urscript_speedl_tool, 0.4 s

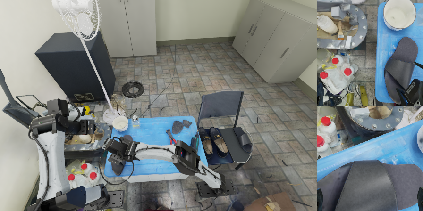R -267 790 329, -53 73 42, 40 -22 89, 98. L -383 582 349, -6 88 46, 99 1 10, 97. Camera 1090, -1 76 65, 100 2 0

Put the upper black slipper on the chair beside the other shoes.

speedl(in_tool([-0.001, -0.014, 0.118, -0.02, 0.08, 0.01]), a=5) # right
rq_move(0) # right
speedl(in_tool([0.000, 0.000, 0.000, 0.00, 0.00, 0.00]), a=5) # left
rq_move(0) # left
